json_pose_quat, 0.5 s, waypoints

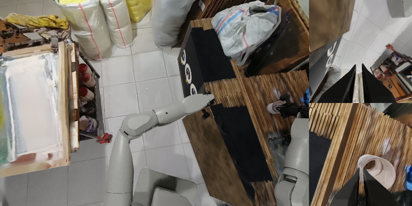R 811 -564 700, 42 17 -89, 64 -76 16, 9. L 678 -16 683, -1 23 -97, -77 62 15, 15. Base. Camera 317 123 1716, 30 11 -95, 26 -97 -3
{"right": {"position": [0.811, -0.564, 0.700], "rotation": [0.004, -0.907, -0.349, -0.234], "gripper": 0.009}, "left": {"position": [0.678, -0.016, 0.683], "rotation": [0.047, -0.423, 0.899, 0.107], "gripper": 0.015}, "base": [0.000, 0.000, 0.000]}

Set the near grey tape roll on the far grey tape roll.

{"right": {"gripper": 0.036}, "left": {"rotation": [0.047, -0.422, 0.899, 0.107], "gripper": 0.014}}
